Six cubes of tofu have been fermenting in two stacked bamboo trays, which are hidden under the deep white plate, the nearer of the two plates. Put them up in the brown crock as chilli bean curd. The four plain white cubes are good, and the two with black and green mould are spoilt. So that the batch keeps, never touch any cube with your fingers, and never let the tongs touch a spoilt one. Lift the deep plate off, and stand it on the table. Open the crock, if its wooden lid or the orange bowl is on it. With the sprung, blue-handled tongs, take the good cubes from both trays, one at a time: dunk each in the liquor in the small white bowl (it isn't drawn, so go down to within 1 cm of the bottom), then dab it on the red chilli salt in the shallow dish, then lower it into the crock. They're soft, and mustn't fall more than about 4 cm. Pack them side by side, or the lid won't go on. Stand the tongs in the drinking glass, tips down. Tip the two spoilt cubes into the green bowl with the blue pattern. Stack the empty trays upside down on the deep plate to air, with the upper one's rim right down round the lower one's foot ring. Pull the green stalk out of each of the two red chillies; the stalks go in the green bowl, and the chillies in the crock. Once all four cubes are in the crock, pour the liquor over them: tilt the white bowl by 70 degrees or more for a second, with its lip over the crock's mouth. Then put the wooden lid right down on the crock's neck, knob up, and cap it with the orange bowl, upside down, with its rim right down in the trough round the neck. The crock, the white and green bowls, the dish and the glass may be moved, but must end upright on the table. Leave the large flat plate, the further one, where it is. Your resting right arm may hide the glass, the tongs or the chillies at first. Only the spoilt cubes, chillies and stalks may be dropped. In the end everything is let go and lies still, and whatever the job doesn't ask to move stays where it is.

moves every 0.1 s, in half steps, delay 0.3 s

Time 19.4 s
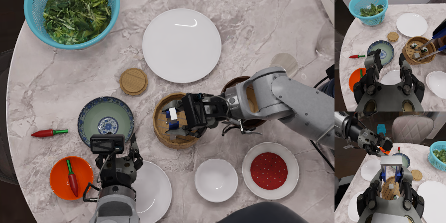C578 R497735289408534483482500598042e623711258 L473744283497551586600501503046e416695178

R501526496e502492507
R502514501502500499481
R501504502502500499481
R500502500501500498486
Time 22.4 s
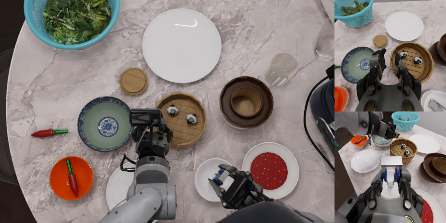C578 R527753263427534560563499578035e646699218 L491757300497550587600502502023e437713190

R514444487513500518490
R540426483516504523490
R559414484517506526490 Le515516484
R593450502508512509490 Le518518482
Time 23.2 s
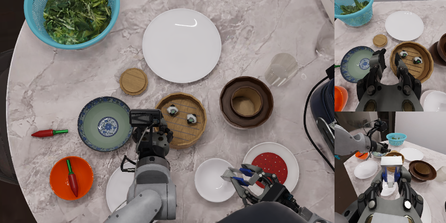C578 R542737264429516569570500572035e653684221 L491758300497550586600501503023e440716187

R565572527481512480490 Le518516482
R527558522486506485490 Le520518481
R502542513494500492490
R494524507
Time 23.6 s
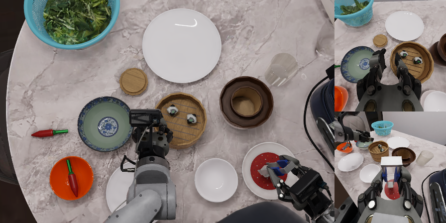C578 R563746269440529575578500562035e656671224 L491757300497550586600501502023e440717186

R496512505
R499504502
R502504501 Le514510489
Le511510491
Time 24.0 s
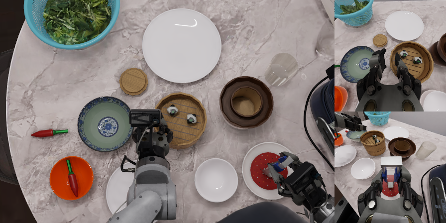C578 R564753271443536574579499562035e656673225 L491758300497550586600501503023e442718184

hold
hold
hold
R501474502 L500512500
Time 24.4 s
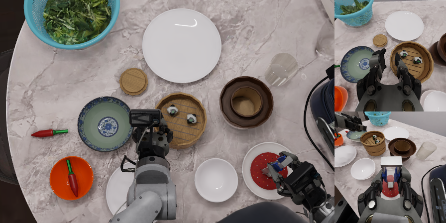C578 R564753272443535574579499562035e656673225 L491758300497550586600501503023e443719183

R501446502 L502524501
R490408528518502516490 L502534499
R488392555535504531490e500498442 L502536499
R484404583535506529490e497524439 L501522498498500499477e520512487
R482416599529508521490 L501508498498500499477e516510488
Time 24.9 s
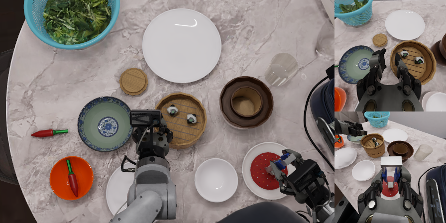C578 R565746273443533575579498561035e656669225 L491760300497550587600501503023e445720183

R459444611507504504490 L500500500500498500488
R444468615487500488490e496532543 L502500499500500500495
R433470610480496482490e492532562 L502500499500500500495
R436472606478498483490 L501500498500500500495
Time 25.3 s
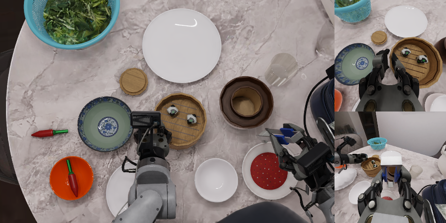C578 R561731289443512581582500558035e655672220 L491764300497551586600501503006e447722181

R450474579487498488490
R462474551496496493490
R479484523
R490488507 Le508506494
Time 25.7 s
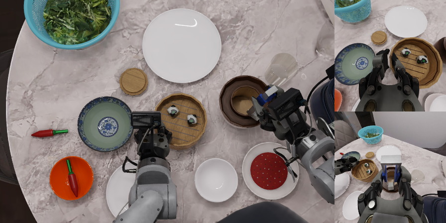C578 R551731309446534577582500557035e654677233 L491764300497551586600501503006e447722181

R496494501 Le508506494
R496496499
R496496499
R496494499
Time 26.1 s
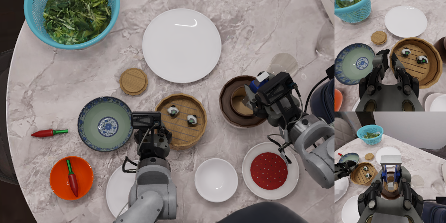C578 R548729314446536576581499558035e653677240 L491764300497551586600501503006e448722181

R498494499
R498496499
hold
hold
hold
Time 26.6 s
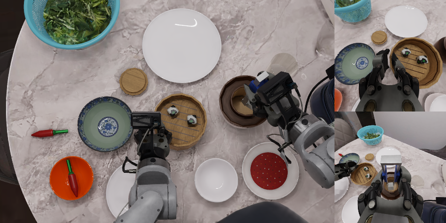C578 R548728314446536576581499558035e652677241 L491764300497551586600501503006e448723180

hold
R497518497508500507490 L500486500
R495538494515500513490 L500470500
R496578491507500506490 L484448499
R493594494 L468438495502498501496
R491576502 L423456484502492501496e469490462
R495560503 L393476475502488501496e468490439
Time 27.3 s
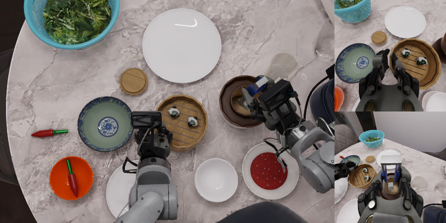C578 R547734312444528578581500558035e651679244 L491761299497552586600501503005e447722180

R499542504 L371496462500484500496
R499538502 L376494462500486500496
R499524502 L375492464500486500496
R500516500 L375490466502486501496
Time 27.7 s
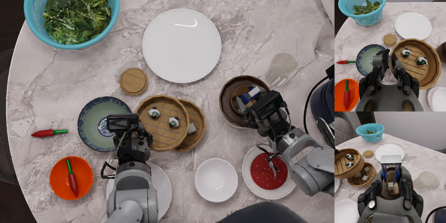C578 R546748312444528578581500558035e648691241 L476754295492551586600501508005e441720173

R499506502 L377490464501486502496
R498502499 L378492462499486502496e479474444
L377492464500486500496e482474447
L373492463500484500496
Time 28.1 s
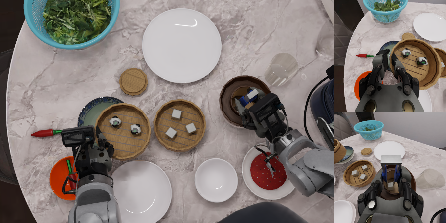C578 R546752312444528578582500558035e647694239 L455753289486551585599500516005e433715162

L383492466499486502496
L394492469499488502496
L425494478499492502496
L448496485501494502496
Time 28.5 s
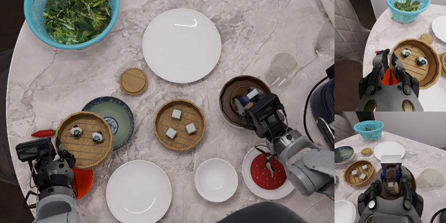C578 R546752312444528578582500558035e647695239 L431752282478551583597500525005e429709152

L479498494e505500491
L490500497
hold
hold
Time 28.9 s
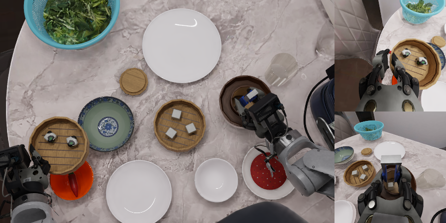C578 R546752312444528578582500558035e647695239 L415751277473551582595501531005e426705147

hold
R500500500500500500514
R500500500500500500505
hold
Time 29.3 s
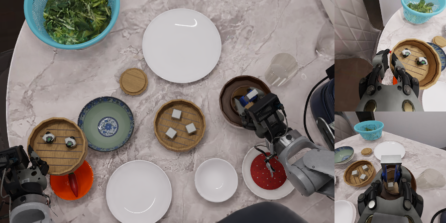C578 R546752312444528578582500558035e647695239 L415751277472551582595501531005e426705147

hold
hold
hold
hold
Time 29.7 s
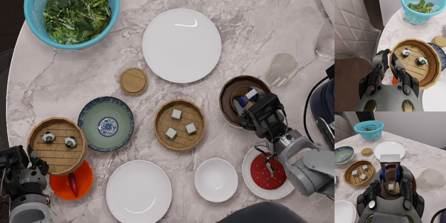C578 R546752312444528578582500558042e647695239 L415751277472551582595501532005e426705147

R501482504
R502464509
R508424509
R514396502
R484394489501488496500
R452418473500478494500
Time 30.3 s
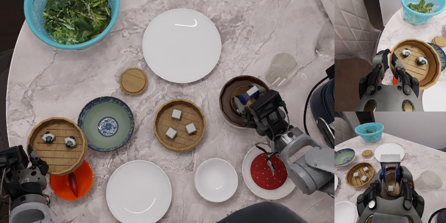C578 R546749313444528578582500558041e647693240 L415751277472551582595501532005e426705147

R418460461495474494500e448412620
R399488460495476496500
R379522456500476492500
R369544449502480494500e345514640
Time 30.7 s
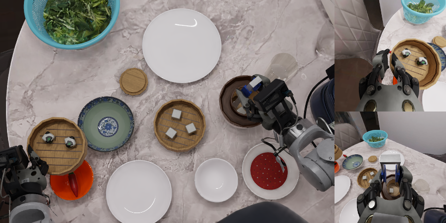C578 R544730312441529575578499562041e650674250 L415751277472551582595501532005e426705147

R373564442497486497500
R376562445496488499500
R389556453496490499500
R398548458498492499500
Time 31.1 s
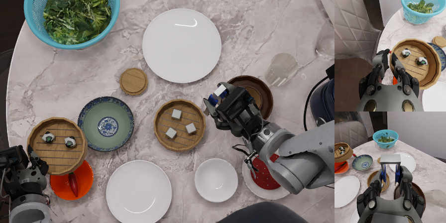C578 R522732306434530569572498570041e623664282 L415751277472551582595501532005e426705147

R424528467500492500500
R447518474500492500500
R478510489e457496504
R491506495e477496502
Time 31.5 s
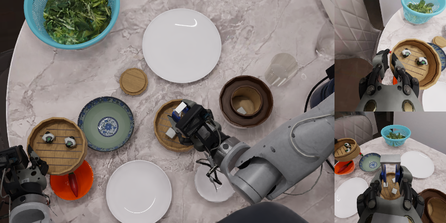C578 R502742299431532565569500572041e598672292 L415751277472551582595501532005e426705147

hold
hold
hold
hold
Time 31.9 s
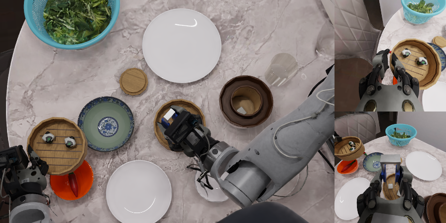C578 R498744296430532564567500574041e589672294 L415751277472551582595501532005e426705147

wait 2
R501510498
R501520498501500502500
R501538496e444502500
R500546494e426500497
R495534494
R495522494
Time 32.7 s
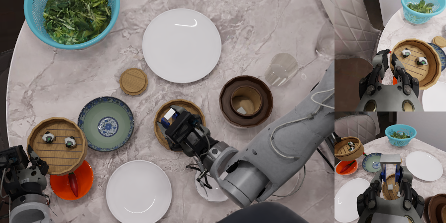C578 R497745297430531564568500574041e587672294 L415751277472551582595501532005e426705147

R499512498502500501481
R501506496500500500481e484500497
R499502496500498500487
R501502498500498500488
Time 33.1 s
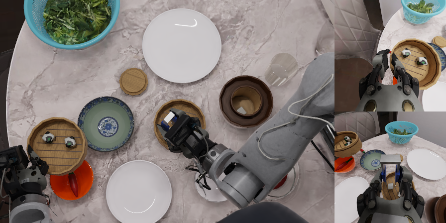C578 R497752296430530564568500574039e577672293 L415751277472551582595501532005e426705147

R501504498500500500488
R501504498498500499488
hold
hold
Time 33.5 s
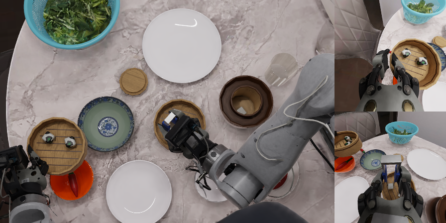C578 R497752296429530564567500574035e575672293 L415751277472551582595501532005e426705147

hold
hold
R501478498 L500490508493504508496
R501456498 L499478516489510518496
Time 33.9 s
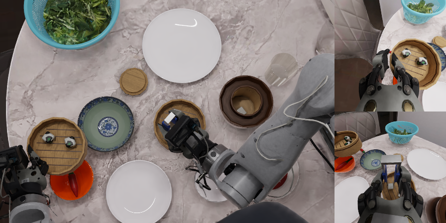C578 R497752296429530564567500574035e575672293 L415751277472551582595501532005e426705147

R515430486503492503490 L504458535482518532496
R528418469503482503490 L507450546478522541496
R553438440503468503490e537426502 L517444555480524546496
R568458424505458506490 L524448555482524547496
R582482418503454503490 L539458553482526547496
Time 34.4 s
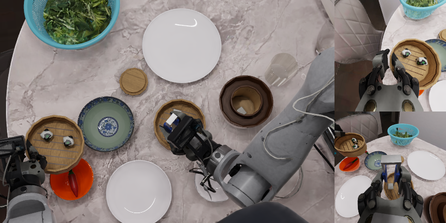C578 R499744293426531560564501577035e578665294 L414746281470555578595520522005e423703153

R581490415503454503490e545474496 L541462552484524549496
R579502415506454502490e549494498 L551470548485524550496
R583510422504460501490 L557474546488524549496
R558536444502470499490 L565482540490524549496
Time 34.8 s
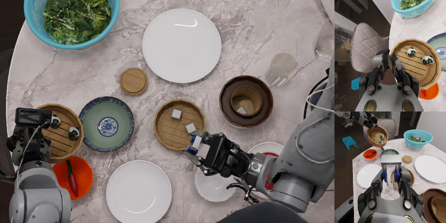C578 R512736275410526534536502593035e583654294 L419736291464554576584554502005e419700167

R534560462502480494490e527544502 L568486537492524550496
R509570482500490494490e544554500 L573496530494524550496e522514546
R497568503500500494490 L572498523496524551496e524516540
R491548504 L577508516497524547496
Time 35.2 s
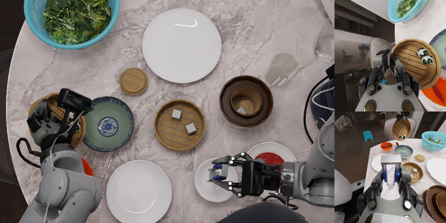C578 R524741260404526510510500600035e587656294 L430731300458546578558580484005e420701179

R494532500501500498490e518528497 L576510512499522548496
R496514499e524514497 L572516504501522548496
R497500503 L573520500501522546496
R501470502501500504490 L566524494504520545496
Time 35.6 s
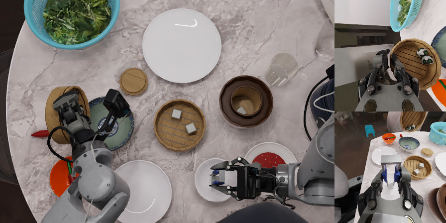C578 R525753259405531507507499600035e592665294 L444729305457532584522594476005e424703187

R503446503502500509490 L565524492507520542496
R519416508501504511490e555438489 L558526486507518540496e520520502
R532398511500506513490e575420478 L557526483507518540496e520522497
R567412526502518509490 L554534478508518538496
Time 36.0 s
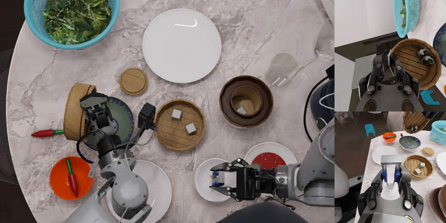C578 R525751258405530507507500600035e596664293 L458732305462515591487597478005e428705192

R596434536503524503490 L551536475508518538496
R608460536502530499490e594446450 L544536477509516534496
R603468534502532499490e596458443 L542536479508514531496
R588494534500544500490 L528528483504510522496
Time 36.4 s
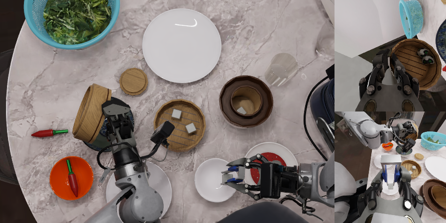C578 R535735261404525513514500599035e608651289 L469736302472499596457590489005e431707192

R575516530500550500490 L518520489502506513496
R562546522498560499490e620580416 L508510494502502507496
R554564516498566499490e632608382 L506506495
R531574515498554501490 L503504497
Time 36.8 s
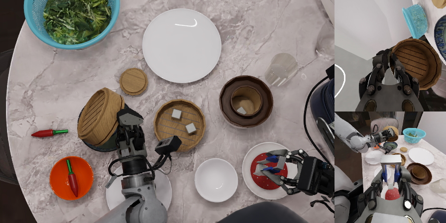C578 R554732267411526537538499593035e625647279 L476741299482489598441580498005e433709193

R515580513496536499490 L503504497
R507558512499518498490 L503504497
R502534507500508500490 L503504497
R498516506
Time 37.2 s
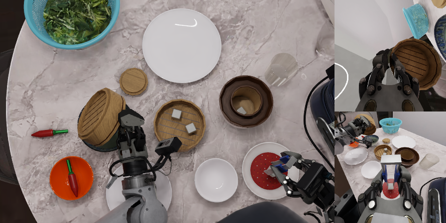C578 R563746270430530565568499573035e645664261 L476742299483488598439579499005e434709194

R498506506
R501504504
R503502505
R501502504
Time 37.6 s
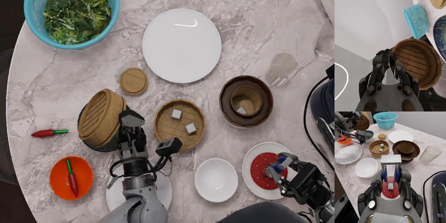C578 R564752271434531569572500569035e649672252 L477742298483488598439579499005e434709194

R501500504
R501500504
hold
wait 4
R502474501 L498478499499500498496
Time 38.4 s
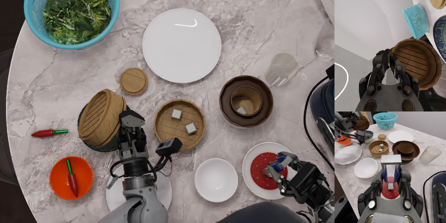C578 R564753271434531569572500569035e649671252 L477742298483488598439579499005e434709193

R502450501 L496456499
R495410511513496514490 L474452495494498465496
R497388526524496526490 L455464489488496434496
R495390544529498529490 L445472482487494423496
R492396556530498532490 L445478480485492423496
R477432579518498518490 L445482480484492420496
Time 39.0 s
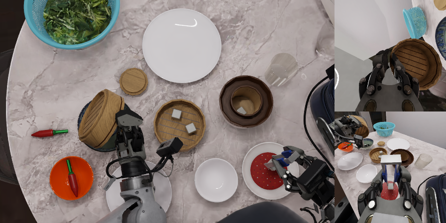C578 R565740274434522572573499568035e646665260 L474736297481496598454588495005e429706190

R461466599505498504490e494462505 L447480480486494421496e464474429
R447482610495502494490e499462498 L444488479488494421496e467472426
R446486613492506491490 L442494479486492421496
R448496601482512484490 L442502479485492423496
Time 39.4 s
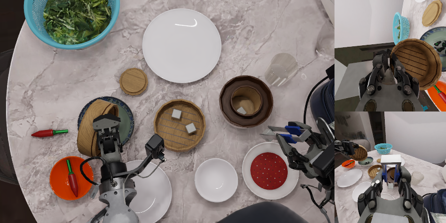C578 R562725288432503573573500568035e642658266 L464734293481520596510598482005e421701179

R453506588473518478490 L443502481487492423496
R463500556480512484490 L441512481485492423496
R471492535488506490490 L439516482485492423496
R485496514495504496490 L440516483487492430496
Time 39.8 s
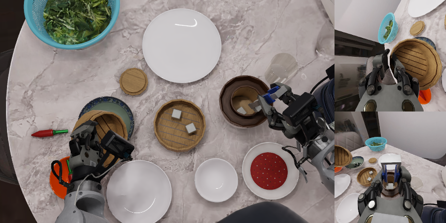C578 R554728310440521577579499562035e641653266 L454735289495539592563573473005e415694165

R489490503 L442516483487492436496
R495496494 L457510490490494455496e504500480
R495498494 L468504495495494474496e506506487
R495500494 L488500499500496487496
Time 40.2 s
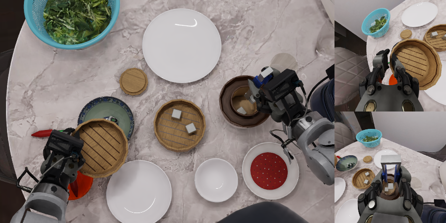C578 R550728317446531578582498557035e641652266 L445739285516546587592526470005e413689157

R497498495 L496498501
R499500498 L499496502
L499494502
L499494502
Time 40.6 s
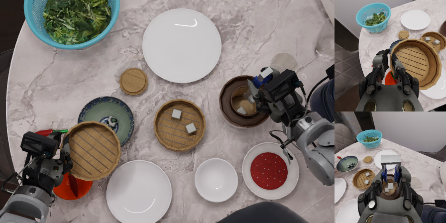C578 R550728316446531578582499557035e641653266 L440741284521546586596509472005e413689154

L499494502
L499496502
hold
hold
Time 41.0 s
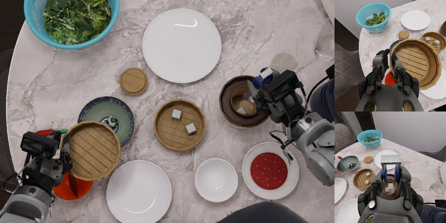C578 R550727316446531578582499557035e641653266 L440741284521546586596509472005e413689154

hold
R503524497
R506550495498498499490
R516584496
R520598497
R527586502496508501490
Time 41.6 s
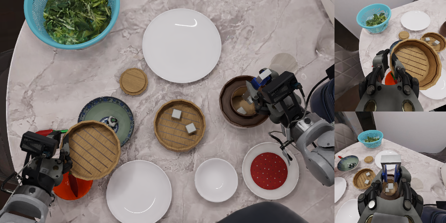C578 R549730316444530578581499559035e643657263 L440740284521546586596509472005e413689154

R522560504497510503490
R503526505
R499518502
R498506501
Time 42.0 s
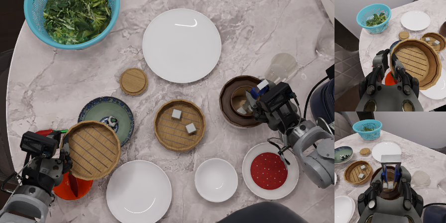C578 R552746315444532577581498559035e649679248 L440740284521546586596509472005e413689154

hold
hold
hold
hold
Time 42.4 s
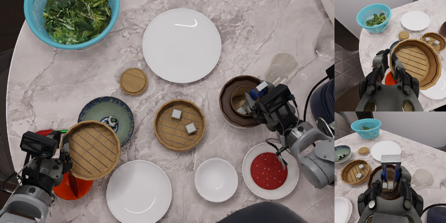C578 R552749315445531577581499558035e649684245 L440740284521546586596509472005e413689154

R500500500500500500514 L505504497489496486496
R500500500500500500505 L510506495481492472496
R496480501 L521508494470488454496
R494462500 L523514492461482441496
R485418502 L525512493458480438496
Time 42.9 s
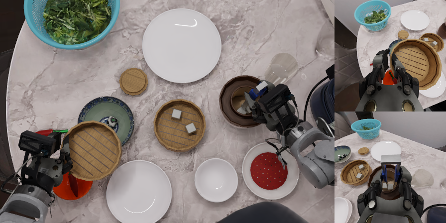C578 R552749315445531577581499558040e649683246 L440741283523549584597500474005e413689154

R481390501 L523514492458480438496
R428414481501478498500e508484488 L525512493458482436496
R412444481504466493500e517530463 L524514490458480436496
R375464480502456501500e468498545 L523514492458480436496e521536521
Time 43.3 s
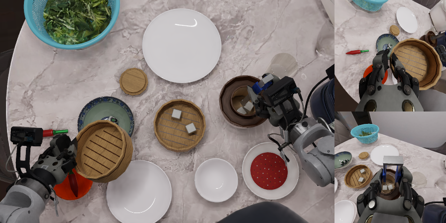C578 R553741317448531579583501555041e649675251 L445744281533558574591461490005e414691157

R339474474503446505500e415474604 L526516491456480435496e525540522
R333504474505444506500e362448660 L526518491456480435496
R324530469506438502500e315422698 L526516489456480435496
R317550463506434500500e277406721 L524516490459482440496
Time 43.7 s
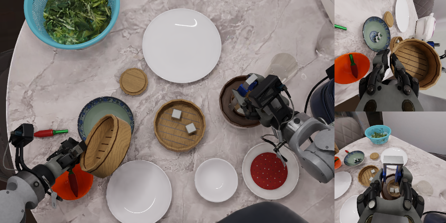C578 R540732313435533568572500569041e646667259 L451748278554559560558422524005e417697162

R314564460507430498500e247392731 L524516490462484443496
R339558466509438496500e247372718 L516512494474488461496
R370550475512446493500e253356699 L510510495484492477496
R414538489514458489500e285350665 L505504497493496488496
